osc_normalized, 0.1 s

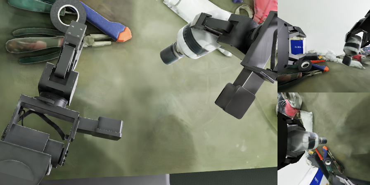R 387 -107 182, 48 23 -85, 29 87 40, 72. L 368 151 170, 95 -32 -8, -8 0 -100, 64. Camera 151 181 721, 20 -24 -95, -4 -97 24

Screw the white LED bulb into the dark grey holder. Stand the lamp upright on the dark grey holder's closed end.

[-0.012, -0.055, -0.012, -0.137, -0.100, 0.083, 0.42, 0.000, 0.000, 0.000, 0.000, 0.000, 0.000, -0.20]
